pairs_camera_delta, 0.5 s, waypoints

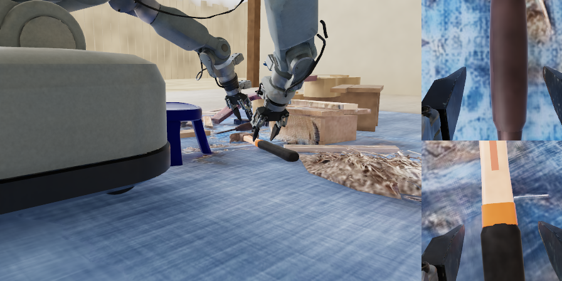R 155 -6 1164, -17 71 69, 96 -5 29, 55. L 133 -79 1489, 38 77 52, 67 15 -73, 55. Camera 245, 0 -98 -19

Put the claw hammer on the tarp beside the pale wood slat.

R: position x=+1 y=-101 z=-23 rotation rx=+0.9 ry=-0.2 rz=-0.1 grip=+1 | L: position x=-10 y=-89 z=-29 rotation rx=-0.2 ry=+0.3 rz=-0.3 grip=+1
